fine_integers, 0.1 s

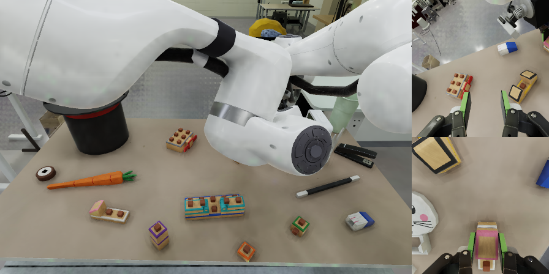R 649 -255 39, 1 -3 -100, 96 30 0, 31. L 455 -90 187, 85 15 -50, -4 -94 -34, 44. Camera -64 7 562, 78 -1 -62, -1 -100 1
64873,-25515,3932,18524,25118,-271,3139,45530,-8975,18730,-24822,2922,-13800,4364

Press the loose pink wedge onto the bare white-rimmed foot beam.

64580,-25542,3018,18537,25151,-299,0,45523,-8974,18723,-24826,2933,-13811,4355
